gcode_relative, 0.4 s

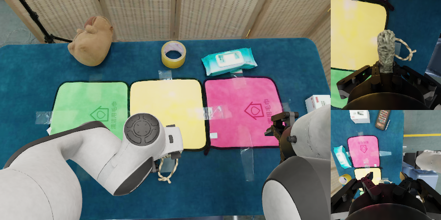R 339 -256 327, 3 1 -100, -100 2 -3, 85. L 383 17 71, 2 -1 -100, -99 -17 -2, 34. Camera 261 -25 822, 34 0 -94, 0 -100 0

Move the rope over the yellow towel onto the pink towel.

T2 G91 G1 X53.4 Y-15.4 Z-0.3 A-0.2 B0.1 C0.2 S0.3
